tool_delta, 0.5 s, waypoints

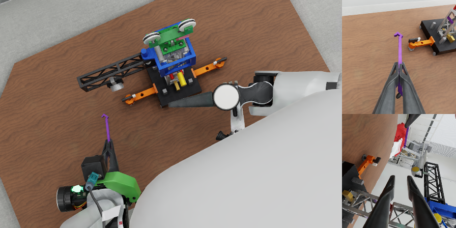R 13 694 134, -97 22 -10, -20 -96 -22, 17. L -108 711 68, -7 44 90, 99 -9 12, 3. Camera 817, 0 99 17, 100 0 0

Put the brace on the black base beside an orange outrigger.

R502497498497510504499 L501534503488501504497
